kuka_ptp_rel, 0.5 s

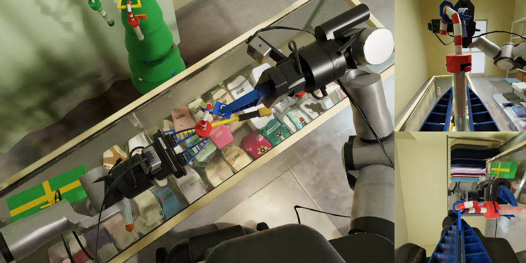R joints -48 -47 0 -89 -135 89 -58, 341 -69 391, -18 98 -9, 7 -8 -99, 4. L joints -62 74 -86 -121 -121 39 -94, 337 -19 266, 25 -95 18, -97 -26 0, 22. Camera 186 31 910, 25 -6 -97, -25 -97 0

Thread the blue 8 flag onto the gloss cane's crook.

R: PTP_REL {A1 -5.62, A2 -5.02, A3 0.30, A4 -6.33, A5 7.10, A6 1.07, A7 -3.52}
R: GRIP(0.0)
L: GRIP(0.0)
